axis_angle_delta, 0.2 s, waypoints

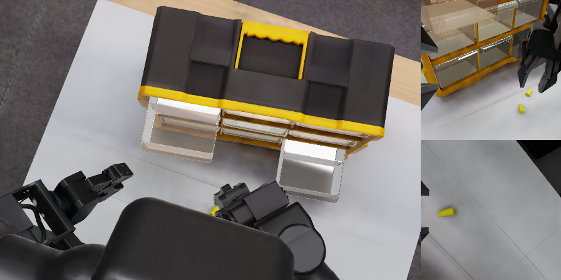R 174 -15 84, -2 20 -98, 67 73 13, 33. L 155 178 218, 61 -44 -66, -59 32 -74, 33. Camera 110 -4 1248, 15 5 -99, 33 -94 0

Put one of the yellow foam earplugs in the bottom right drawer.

right position: 0.1 0.6 -0.2; rotation: -0.38 0.84 0.39 3.7; gripper: 3.2
left position: 0.0 0.0 0.0; rotation: 0.09 0.67 -0.74 0.1; gripper: 3.2
